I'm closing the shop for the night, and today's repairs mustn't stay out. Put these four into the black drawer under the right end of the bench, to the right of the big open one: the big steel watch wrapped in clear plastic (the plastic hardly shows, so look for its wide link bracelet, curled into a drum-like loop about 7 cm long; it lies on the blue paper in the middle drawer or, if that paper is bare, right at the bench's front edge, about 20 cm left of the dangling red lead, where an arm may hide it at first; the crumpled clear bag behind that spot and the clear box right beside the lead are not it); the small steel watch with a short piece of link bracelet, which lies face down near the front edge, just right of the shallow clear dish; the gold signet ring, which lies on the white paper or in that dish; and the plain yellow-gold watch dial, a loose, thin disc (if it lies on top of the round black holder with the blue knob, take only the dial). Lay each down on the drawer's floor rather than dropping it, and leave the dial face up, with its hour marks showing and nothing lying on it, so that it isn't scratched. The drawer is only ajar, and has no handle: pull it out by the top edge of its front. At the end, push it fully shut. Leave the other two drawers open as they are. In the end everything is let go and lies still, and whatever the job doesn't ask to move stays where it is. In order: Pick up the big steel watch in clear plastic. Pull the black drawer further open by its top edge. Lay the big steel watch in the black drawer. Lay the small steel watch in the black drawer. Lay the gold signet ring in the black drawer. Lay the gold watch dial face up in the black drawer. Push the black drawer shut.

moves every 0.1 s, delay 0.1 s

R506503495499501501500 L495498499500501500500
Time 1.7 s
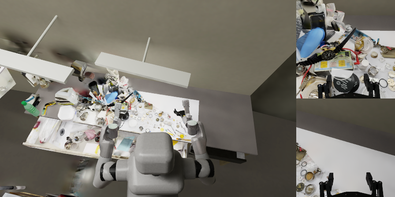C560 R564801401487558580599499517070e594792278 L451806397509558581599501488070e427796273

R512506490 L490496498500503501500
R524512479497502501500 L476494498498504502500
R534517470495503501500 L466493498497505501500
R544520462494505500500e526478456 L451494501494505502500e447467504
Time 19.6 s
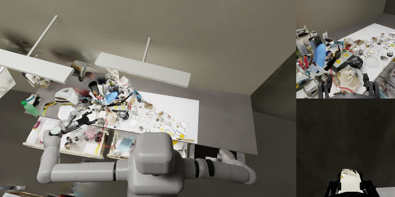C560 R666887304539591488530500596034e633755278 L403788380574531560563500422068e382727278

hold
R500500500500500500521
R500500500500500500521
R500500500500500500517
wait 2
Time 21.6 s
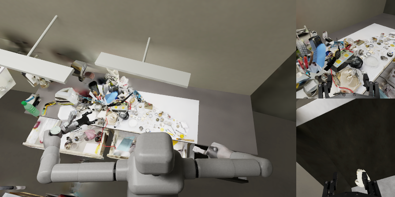C560 R623857310521597493555494583053e640728284 L403788380574531560563500422068e382727278

R438473516504507510500
R438473517504507510500
R437474521504507511500
R436474522504507511500
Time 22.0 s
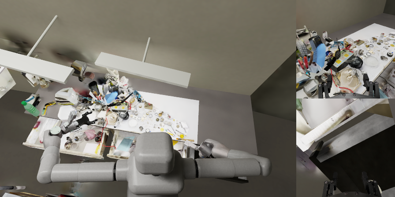C560 R599847315507600495565499576053e640729284 L403788380574531560563500422068e382727278

R438474525504507511500
R437475526504507512500
R443478527504507511500
R448479527503506510500
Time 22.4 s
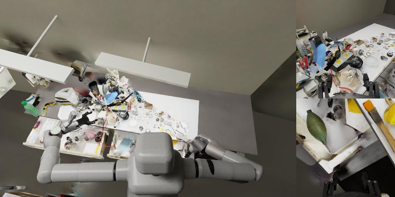C560 R575837324493600499573506568053e638743281 L403788380574531560563500422068e382727278

R453479530503504508500e490523530
R453479534504504507500
R450479536505504507500
R446480535504504508500
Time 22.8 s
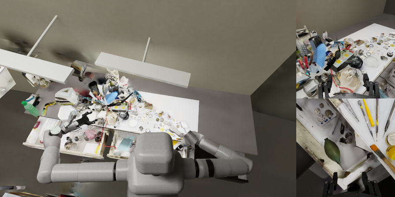C560 R557830334483598502577512562053e633755291 L403788380574531560563500422068e382727278

R442482536503505507500e472521550
R441483538503505505500e467514558
R441483540503504503500
R439485539503504502500
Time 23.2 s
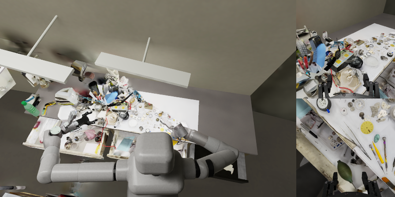C560 R535825347476597505581517556053e621764310 L403788380574531560563500422068e382727278

R436490536503504501500
R436493534502503499500e446486559
R437498533502504496500
R438500533503504495500
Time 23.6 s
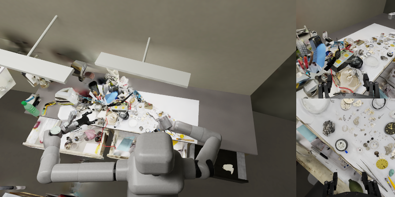C560 R512823361478597508586516549053e601765331 L403788380574531560563500422068e382727278

R444506525503504493500
R451510520502504492500e436479527
R467515514502504492500
R478516511502504492500
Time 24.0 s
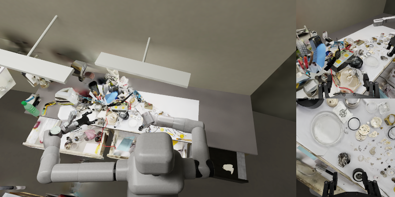C560 R492827372488599512590506543053e577759345 L403788380574531560563500422068e382727278

R489517505501502495500e475493504
R494514502e489493503
R500507503
R500501501
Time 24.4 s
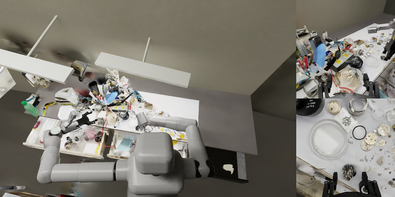C560 R488833374494599513591500541053e568756347 L403788380574531560563500422068e382727278

hold
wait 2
R500502499
R500505498
R500505498
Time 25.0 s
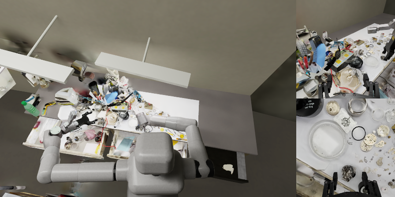C560 R488834374494599513591500541053e568756347 L403788380574531560563500422068e382727278

R500506498
R500507499e499497501
R500507499e499496502
R501504501
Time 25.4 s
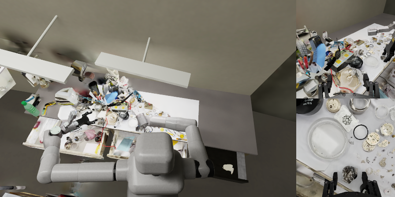C560 R488836373494599513591500541053e567756347 L403788380574531560563500422068e382727278

R500502501
R500502501
R500503500
R500503500
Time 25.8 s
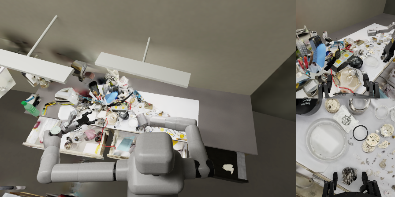C560 R488837374494599513591500541053e567756347 L403788380574531560563500422068e382727278

R500504500
R500504500
R500504499
R500504499
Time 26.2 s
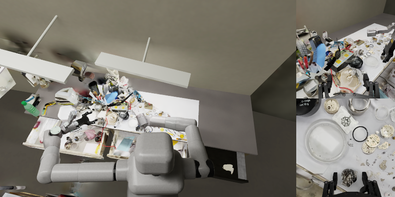C560 R488838374494599514591500540053e567756347 L403788380574531560563500422068e382727278

R500500500
R500500500
hold
hold
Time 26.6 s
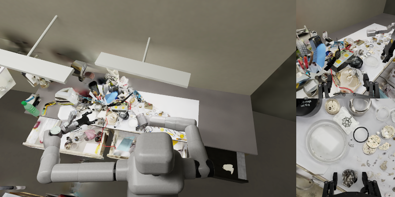C560 R488838374494599513591500541053e567756347 L403788380574531560563500422068e382727278

R501501500500500500462
R501501500500500500462
R500501500500500500474
R500501500500500500486
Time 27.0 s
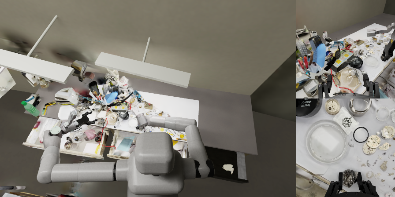C560 R488838374494599513591500541030e567756347 L403788380574531560563500422068e382727278

R500501500500500500486
R500501500500500500486
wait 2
R500492500
R501483499499500501490
R511470492495501508490
R522463485491502513490
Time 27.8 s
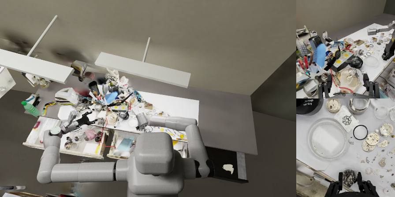C560 R488834372492599511591503541030e570755347 L403788380574531560563500422068e382727278

R540470478490503513490
R550477472490504512490
R559488467491504511490
R560498462491505511490e578498457
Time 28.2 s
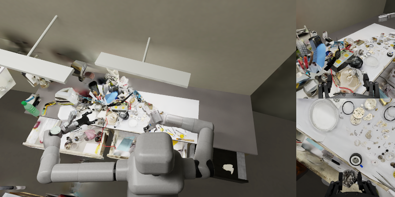C560 R503822362474597499590524536030e595756340 L403788380574531560563500422068e382727278

R564505464493505507490e573483455
R567508470496504505490
R565513470497503504490
R564516471497503503490
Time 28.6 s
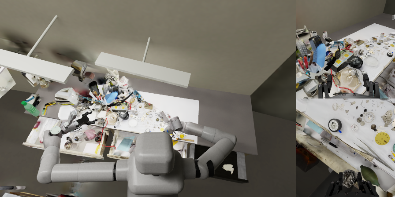C560 R526824348462592493587538530030e622752321 L403788380574531560563500422068e382727278

R560518474498503502490
R558520477
R554521478500501500490
R552521480501500500490
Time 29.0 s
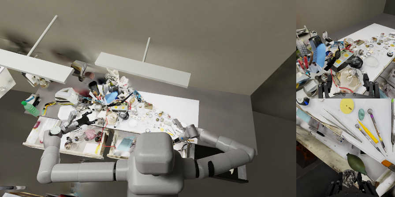C560 R549831338459591494586541529030e635742301 L403788380574531560563500422068e382727278

R554523480501499498490
R557524482502498497490
R560526482503497497490
R563528482504496497490
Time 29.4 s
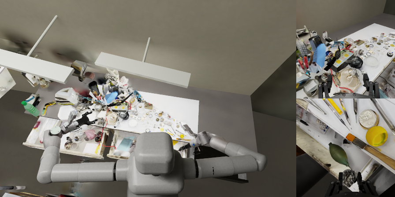C560 R570840331460591496586539534030e640731290 L403788380574531560563500422068e382727278

R565529481505494496490
R565528481506492495490
R565527481506491495490
R566526482507490495490
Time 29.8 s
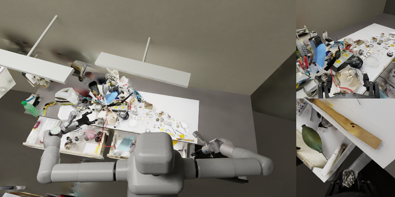C560 R595851324465594501583531547030e640724285 L403788380574531560563500422068e382727278

R566526481507488494490
R565525480507486494490
R564525480507484494490
R563526480507483494490
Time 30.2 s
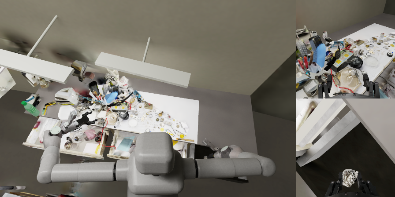C560 R621861317472596506573517566030e640725285 L403788380574531560563500422068e382727278

R557528481507482495490
R552529481506481495490
R538531485505482495490
R527531489504484496490
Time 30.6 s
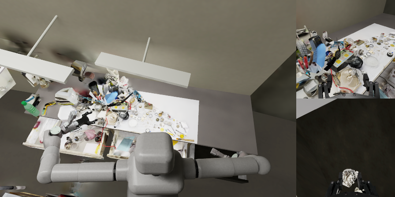C560 R643872309478597509553504585030e640733287 L403788380574531560563500422068e382727278

R511530494502488498490e493534498
R504528496501492499490e493532496
R498522495
R498516495
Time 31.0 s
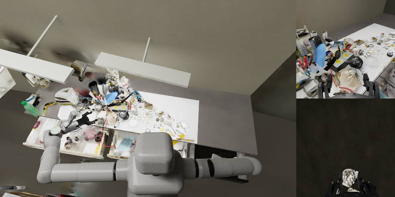C560 R649883307479597509539500592030e637745287 L403788380574531560563500422068e382727278

R498507502500501500514
R498503502500501500514
R499500502501500500511
R498500502
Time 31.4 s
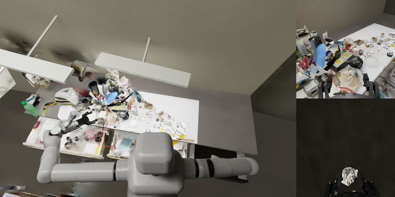C560 R649886307480598509539500592042e636748287 L403788380574531560563500422068e382727278

R498500501
hold
hold
hold
hold
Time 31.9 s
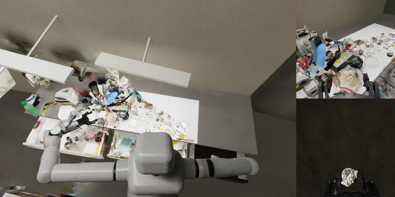C560 R648886307480597509539500592043e636748287 L403788380574531560563500422068e382727278

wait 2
R502492499
R504483499
R506466499500505500500
R505454500501510500500
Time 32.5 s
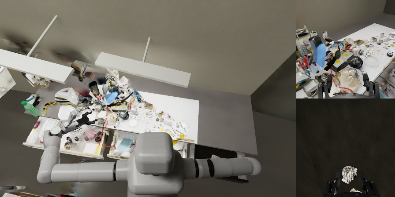C560 R648881307479597510540500591043e638742287 L403788380574531560563500422068e382727278

R496445504502513500500
R485441507502515501500
R472444513502515502500
R465448517502515501500
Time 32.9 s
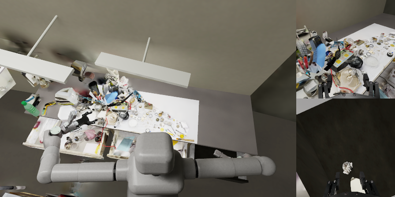C560 R644860309480597516558498582043e640721284 L403788380574531560563500422068e382727278

R456453523502514502500
R452457526502514503500
R449462530502513503500
R447465531501512503500
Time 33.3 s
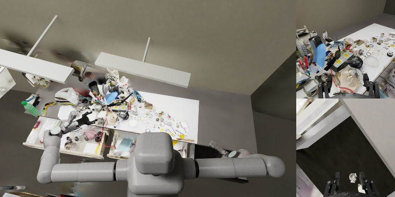C560 R627843318482596522574498567043e637704281 L403788380574531560563500422068e382727278

R445468534501511504500e496487496
R444470536501511505500e499496498
R444475536499510505500
R443478538499509505500
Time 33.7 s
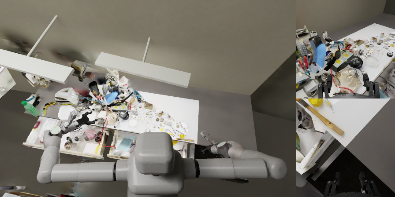C560 R606831332482595525585502552043e636701279 L403788380574531560563500422068e382727278

R442480542500508506500
R442482543500508506500
R443484545499507506500
R441486546499506507500
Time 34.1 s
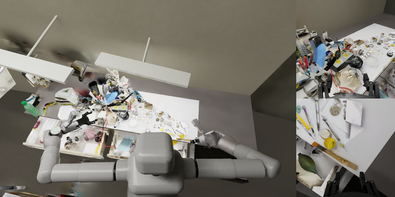C560 R586824348481595524592509539043e639715283 L403788380574531560563500422068e382727278

R443489548499506507500
R443491546498505507500
R443493547497505505500
R442494547497505504500
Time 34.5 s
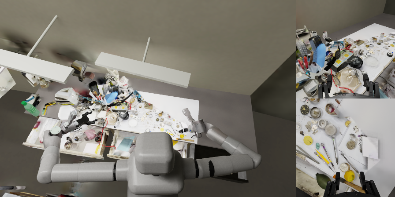C560 R567821366477595522594516529043e636741297 L403788380574531560563500422068e382727278

R438495545497505504500
R437497542497506502500
R436499540497507500500
R434499537496506499500
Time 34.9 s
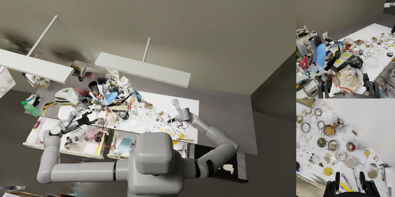C560 R546821383478596519597519518043e619758319 L403788380574531560563500422068e382727278

R433500534496507498500e437500553
R433501533497509496500e432492548
R437502530498510493500
R437504526498510493500
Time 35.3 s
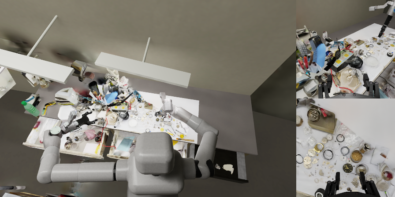C560 R522823398486598516599514503043e595760339 L403788380574531560563500422068e382727278

R446507519498510493500
R458509516499510493500
R474510511499510493500
R483512506499509494500
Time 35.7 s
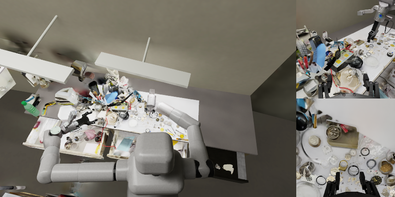C560 R504827406498599514599504487043e569755348 L403788380574531560563500422068e382727278

R492512504500504496500
R497513503
R500509501
R501504499e499505497
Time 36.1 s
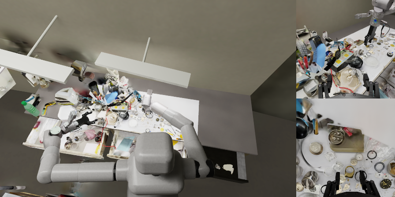C560 R501832408503599514598500481043e559754348 L403788380574531560563500422068e382727278

hold
R498501498
R498501499
hold
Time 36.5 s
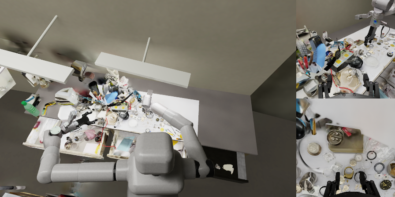C560 R501832408503599514598500481043e559755347 L403788380574531560563500422068e382727278

hold
hold
R500503501
R501506501
R501505501
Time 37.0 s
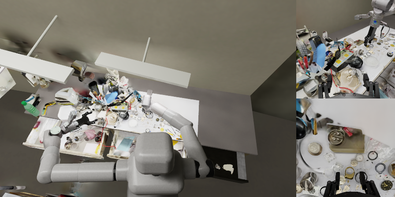C560 R501833408503599514598500481043e558755347 L403788380574531560563500422068e382727278

R501506500
R501507500
R501506500
R500504500
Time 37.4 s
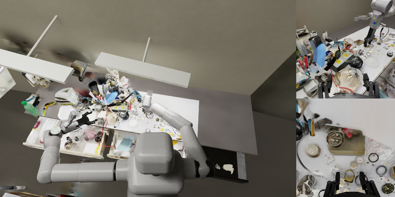C560 R502835408503599514598500481043e558756347 L403788380574531560563500422068e382727278

R500503500
R500503500e499506497
R501503499e499507497
R499504497
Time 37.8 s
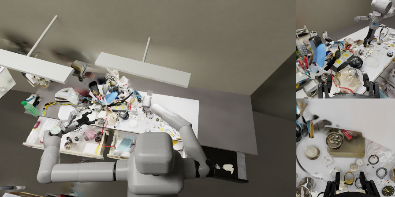C560 R502836409503599514598500481043e557756346 L403788380574531560563500422068e382727278

R500503499
hold
hold
hold
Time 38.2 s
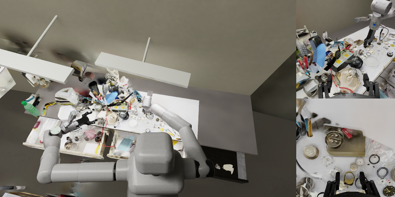C560 R502837408503599514598500481043e557757346 L403788380574531560563500422068e382727278

hold
R500501500500501501466
R500502500500500501466
R500502500500500500477
R500501500500500500487
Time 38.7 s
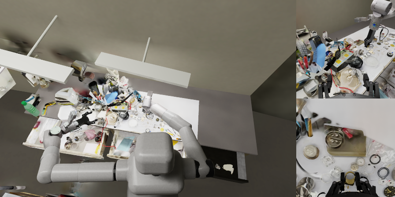C560 R501837408502599514598500481023e557758346 L403788380574531560563500422068e382727278

R501501500500500500487
R501501499500500500487
hold
hold
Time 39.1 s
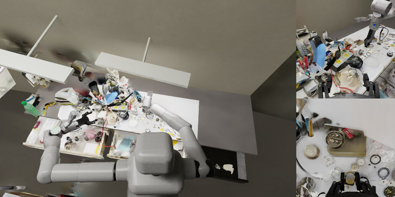C560 R501837408502599514598501481023e557758346 L403788380574531560563500422068e382727278

hold
R501493500
R501486500500499500490
R504480497499491506490
R509478494498484512490
